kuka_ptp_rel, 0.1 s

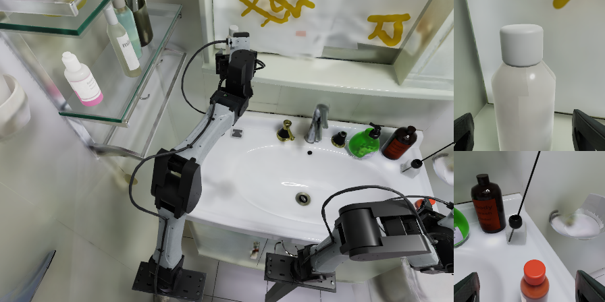R joints -81 93 42 26 -59 -21, 113 -588 168, 82 -54 -22, -55 -83 -1, 69. L joints -18 117 112 4 -33 0, 566 -35 392, 100 4 -2, 4 -100 -1, 73. Camera -144 29 881, 57 -3 -82, -7 -100 -1

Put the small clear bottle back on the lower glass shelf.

R: GRIP(70.2)
L: PTP_REL {A1 0.35, A2 1.34, A3 2.01, A4 -0.66, A5 0.35, A6 0.01}
L: GRIP(73.6)
